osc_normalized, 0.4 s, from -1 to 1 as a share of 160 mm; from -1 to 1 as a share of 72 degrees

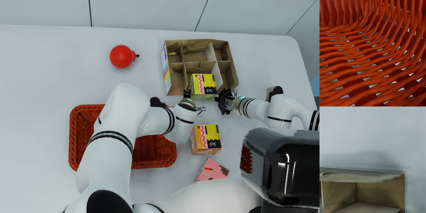R 408 -177 28, 54 11 -84, -84 2 -54, 0. L 406 -68 28, 52 -31 -79, 84 3 54, 0. Camera 3 205 928, 39 -17 -91, -9 -98 15

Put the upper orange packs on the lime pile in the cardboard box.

[-0.190, 0.019, 0.353, 0.012, 0.054, 0.005, 1.00, -0.184, 0.028, 0.352, 0.001, 0.048, -0.007, 1.00]
